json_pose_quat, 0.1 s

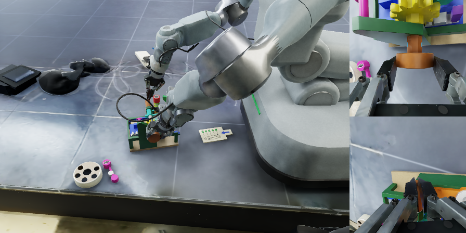R 472 -138 115, 32 5 -95, -93 -16 -32, 6. L 437 95 103, 36 -35 -86, -93 -16 -33, 48. Camera 368 863 873, -1 -76 -65, -100 2 0
{"right": {"position": [0.472, -0.138, 0.115], "rotation": [0.125, -0.753, 0.637, -0.105], "gripper": 0.006}, "left": {"position": [0.437, 0.095, 0.103], "rotation": [0.007, 0.716, -0.648, 0.260], "gripper": 0.048}}

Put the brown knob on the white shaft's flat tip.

{"right": {"position": [0.472, -0.137, 0.115], "rotation": [0.124, -0.753, 0.638, -0.105]}, "left": {"position": [0.439, 0.093, 0.102], "rotation": [0.008, 0.715, -0.648, 0.261], "gripper": 0.063}}
